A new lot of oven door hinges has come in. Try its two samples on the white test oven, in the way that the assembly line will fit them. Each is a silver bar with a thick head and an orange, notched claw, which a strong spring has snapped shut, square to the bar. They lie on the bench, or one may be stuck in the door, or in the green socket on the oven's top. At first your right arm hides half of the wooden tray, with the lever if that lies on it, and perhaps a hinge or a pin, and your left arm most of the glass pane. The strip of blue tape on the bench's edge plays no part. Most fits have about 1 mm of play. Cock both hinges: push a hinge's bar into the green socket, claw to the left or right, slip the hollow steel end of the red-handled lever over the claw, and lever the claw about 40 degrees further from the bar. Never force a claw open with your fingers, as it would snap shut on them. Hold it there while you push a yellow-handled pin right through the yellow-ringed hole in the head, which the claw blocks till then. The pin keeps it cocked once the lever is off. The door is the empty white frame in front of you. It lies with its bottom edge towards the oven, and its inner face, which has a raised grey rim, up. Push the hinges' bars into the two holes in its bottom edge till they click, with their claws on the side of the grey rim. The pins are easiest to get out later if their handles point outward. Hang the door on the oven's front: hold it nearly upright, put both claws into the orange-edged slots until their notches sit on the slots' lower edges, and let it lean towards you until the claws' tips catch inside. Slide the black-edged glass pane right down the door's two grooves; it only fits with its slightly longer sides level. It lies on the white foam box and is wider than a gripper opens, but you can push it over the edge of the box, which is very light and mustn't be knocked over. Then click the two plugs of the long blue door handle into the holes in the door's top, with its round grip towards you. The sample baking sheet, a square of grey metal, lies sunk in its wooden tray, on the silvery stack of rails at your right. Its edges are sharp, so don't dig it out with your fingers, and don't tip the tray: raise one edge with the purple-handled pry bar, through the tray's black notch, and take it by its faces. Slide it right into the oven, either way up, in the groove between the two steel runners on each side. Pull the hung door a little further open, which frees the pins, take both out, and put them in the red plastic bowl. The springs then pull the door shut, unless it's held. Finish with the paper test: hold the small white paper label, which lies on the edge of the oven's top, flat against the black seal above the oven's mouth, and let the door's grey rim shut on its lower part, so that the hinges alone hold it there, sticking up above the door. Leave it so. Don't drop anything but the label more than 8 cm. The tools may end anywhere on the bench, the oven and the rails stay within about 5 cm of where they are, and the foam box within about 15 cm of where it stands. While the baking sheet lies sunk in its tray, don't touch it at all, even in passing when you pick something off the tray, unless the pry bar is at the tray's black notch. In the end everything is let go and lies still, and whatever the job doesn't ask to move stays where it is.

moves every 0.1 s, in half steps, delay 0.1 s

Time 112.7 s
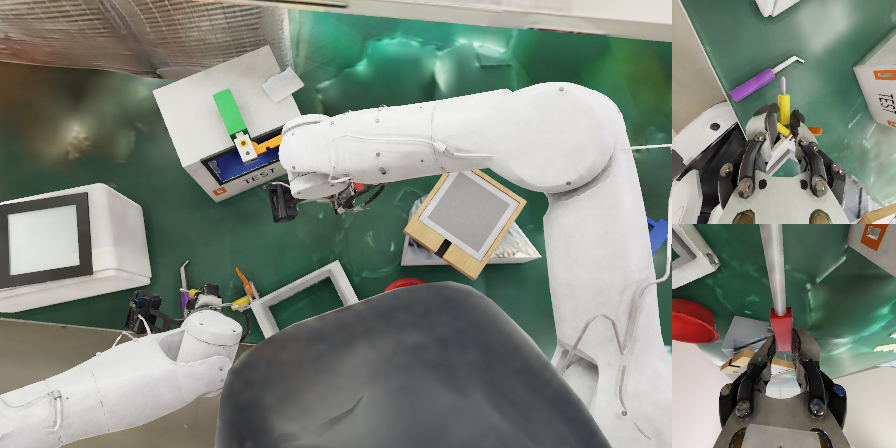C578 R507726309520597509480495598021e557619290 L439744260474589538528470591014e392650209

R528458538500488500490 L554478521510486488490
R535448550502490501490 L567474526510484486490
R522466532502494501490 L548484514507490490490
R521466534502494499490 L543482517507492490490
R523458540501490498490 L550476521507488485490
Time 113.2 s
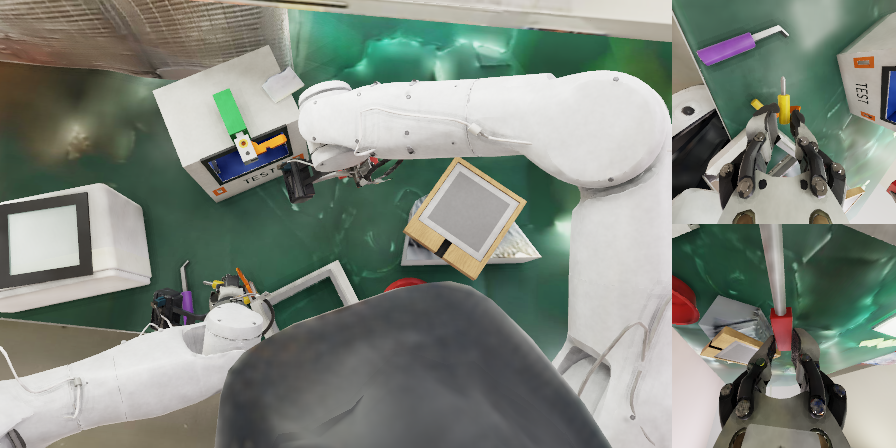C578 R513717316520597511471495596021e564614290 L450739265477588541515462591014e395653214

R528448554502492499490 L562470529510486482490
R518464539 L540480520507490490490
R512454550502492499490 L550470528507488485490e519490535
R510434566499484498490 L567452541509480476490e525486543
R485422577499486498490 L574430560513480471490
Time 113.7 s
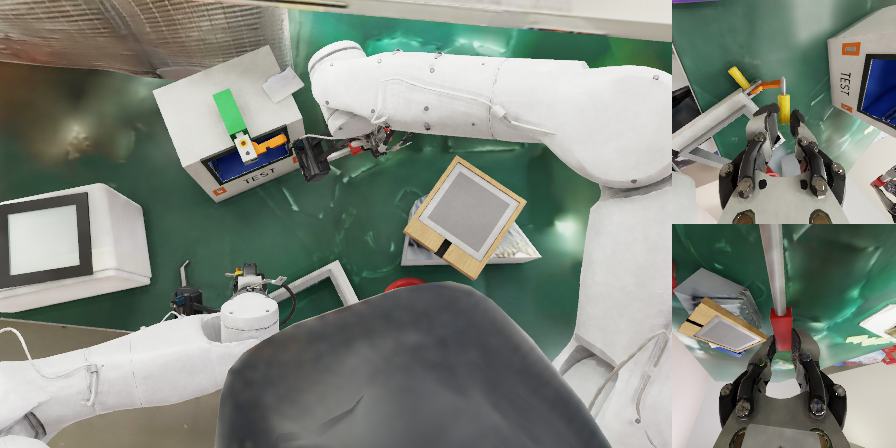C578 R518705329521597512460497592021e566610289 L464731272485588544494454589014e400654220

R459426567497486497490 L568428558511480470490
R464458537498490499490 L553430553508484473490
R485486514 L543436544507488477490e508472521
L533440541507488477490e504466520
L529438542507490477490
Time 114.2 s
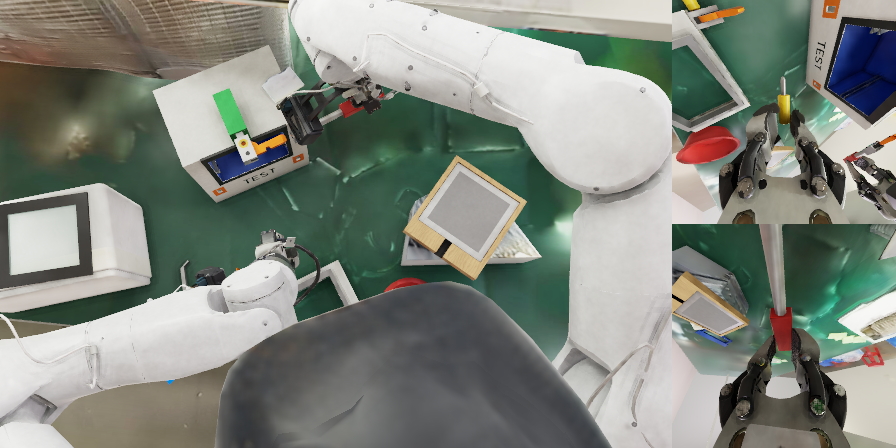C578 R513695337521597512454499589021e561609288 L476717282498588548472454584014e403651226

Re489490495 L525436541505488476490
Re488488492 L521438540504488478490
R501496502 L517436541507488477490e494474500
L515434540506490475490e489472497
L506440537506490479490
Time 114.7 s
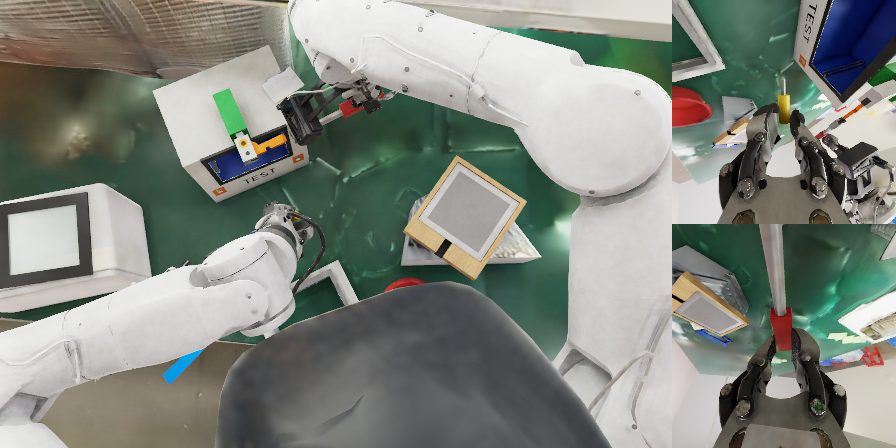C578 R513695337521597512454499589021e560608287 L483700292513585551453460579014e402646227

L501442538507490477490
L501438538505490470490
L497452530505492476490
L490454533506490475490
L487450536505490468490
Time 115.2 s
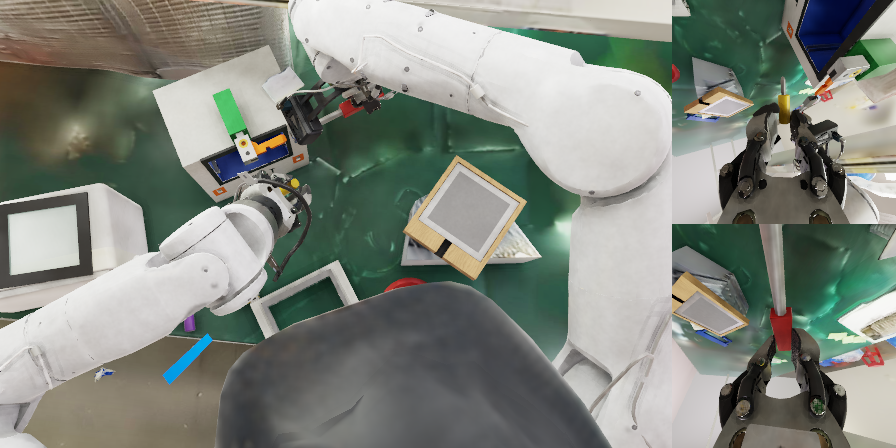C578 R513695337521597512454499589021e560608287 L483688299525579556441467573014e399644223

L472448546508488465490
L468456545508488465490
L459470540508490465490
L453476538509492463490
L447490532507492469490e488540450
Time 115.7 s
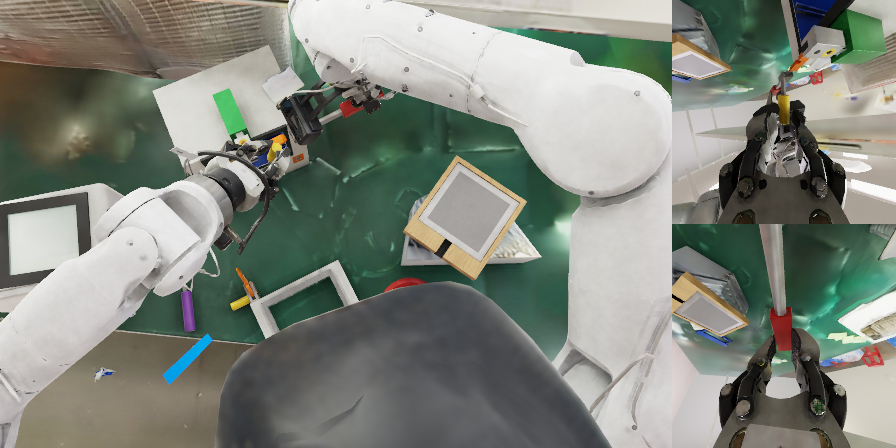C578 R513695337521597512454499589021e560608287 L476676310545561565426485566014e394648213

L452496527506494475490e493540460
L465500521504496478490
L475500515502496486490
L480506511501498490490
L483508507503498490490
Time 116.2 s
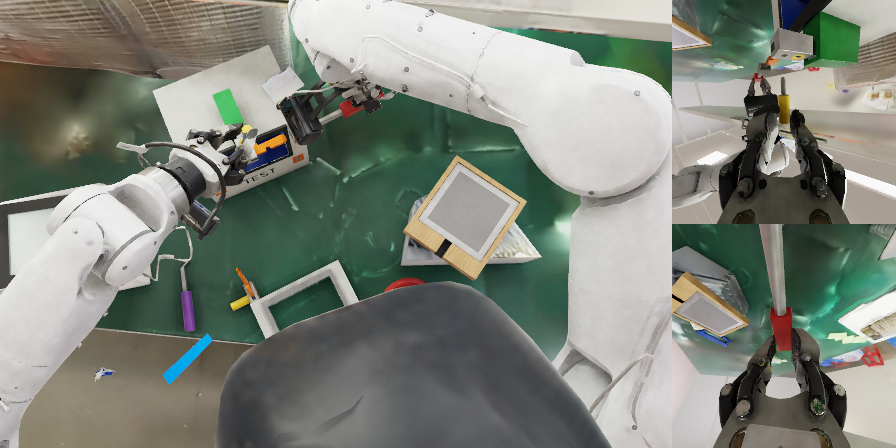C578 R513695337521597512454499589021e560608287 L468675315552551569423494563014e392653205

L483510507503498490490e504524487
L488508507500498492490e505526489
L490508505500498492490
L494506505502500494490
L490508505502500494490
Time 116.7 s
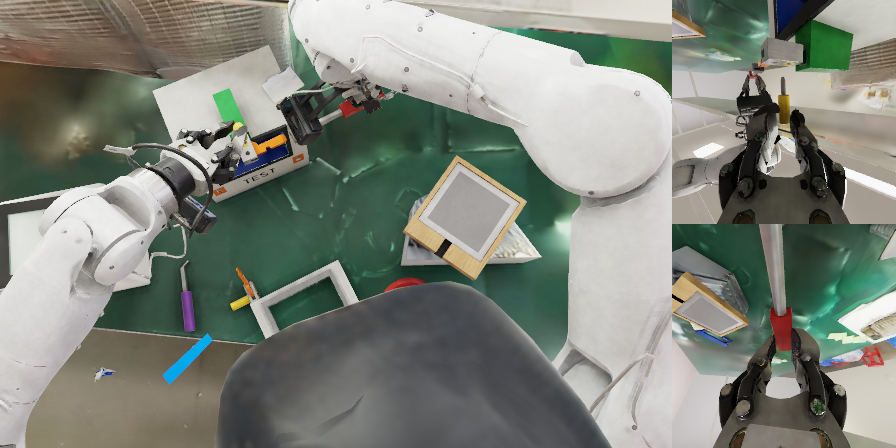C578 R513695337521597512454499589021e560608287 L465677317555546570422499562014e392657203

L488506507
L491504503e506516495
Le505514497
hold
hold
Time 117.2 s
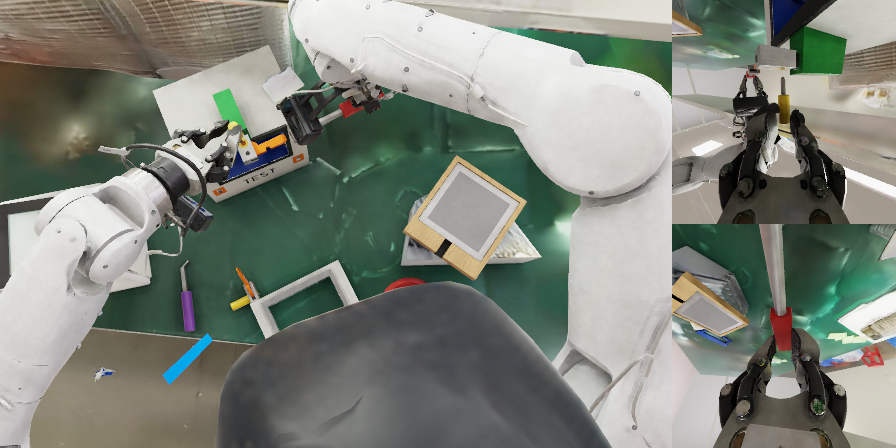C578 R513695337521597512454499589021e560608287 L463678317555545571421499562014e393659202

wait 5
R496502499500502500490
R490502497501504498490
R489500497
R487502494
R492502498500502500490
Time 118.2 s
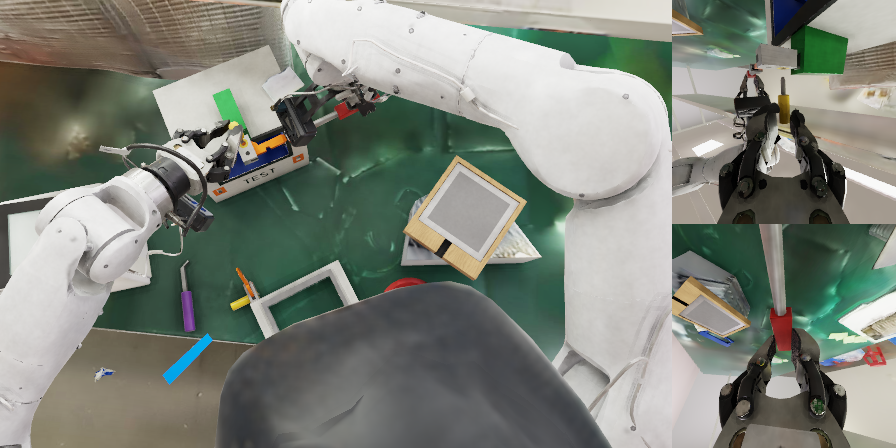C578 R511695336522597511456499590021e558608287 L463678317555544571421500562014e393659202

R492502498
R490500497
R490500497
R494500498
hold
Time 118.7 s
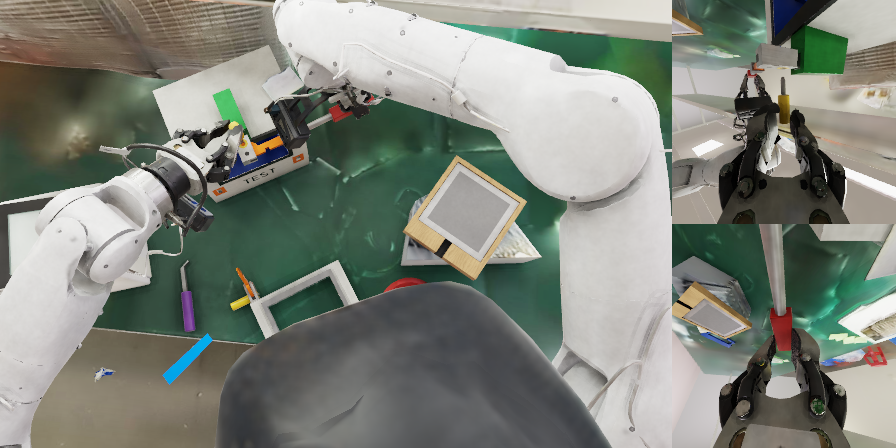C578 R509695335522597511456500590021e556608286 L463678317555544571421500562014e393659202

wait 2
R488500492
R474500484500502500490
R480500471500512500490
R494502463502520501490
R511500455502528501490
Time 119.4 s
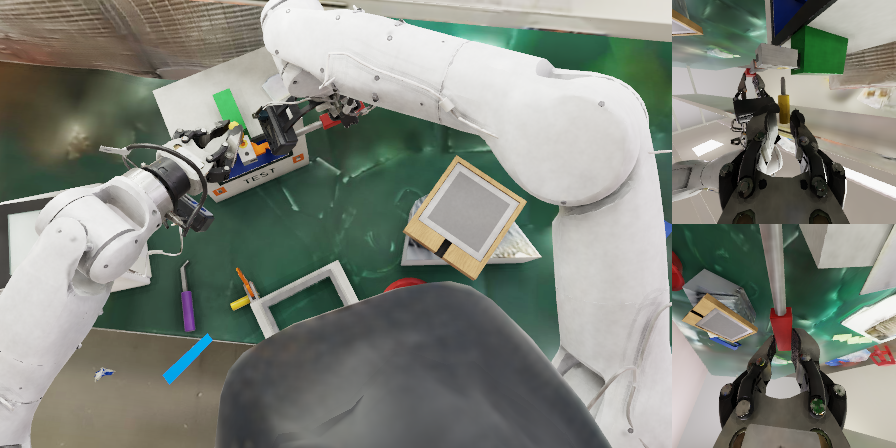C578 R505696331522597510462499593021e554607285 L463678317555544571421500562014e393659202

R515502442501536502490
R513502437499538502490e504462480
R509500436498538501490e496462478
R504498439500536500490
R500500437499536502490
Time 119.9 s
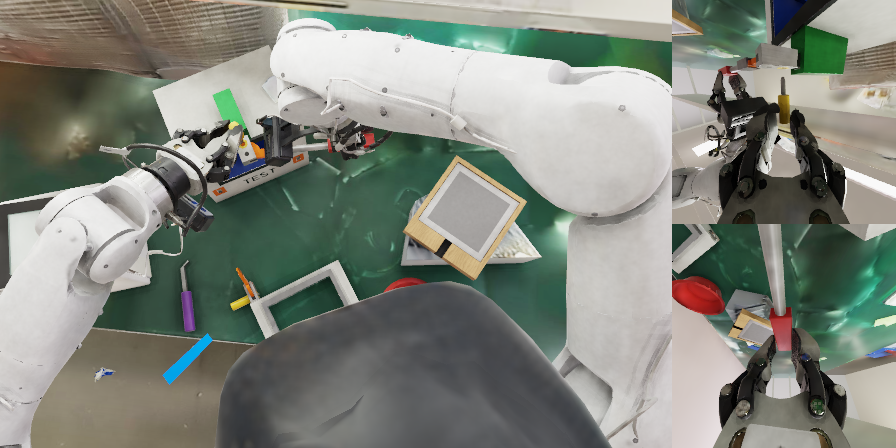C578 R509696317524597503495498600021e555600282 L463678317555544571421500562014e393659202

R494500442499534502490
R492500452499528502490
R491498462499522502490
R492498477499512502490e488484484
R491498481499510502490e484482483
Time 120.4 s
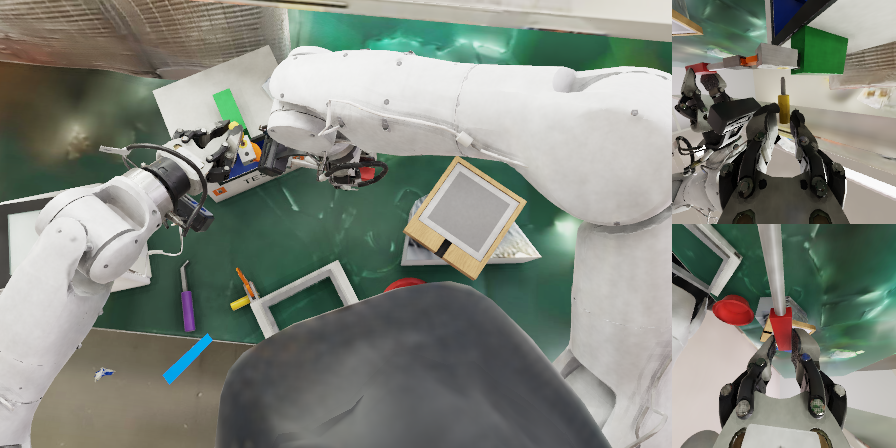C578 R508696305524597496522499598021e555596279 L463678317555544571421500562014e393659202

R491498481500510500490
R491500481499510502490
R491500483499508502490
R491500483499508502490
R491500483499508502490
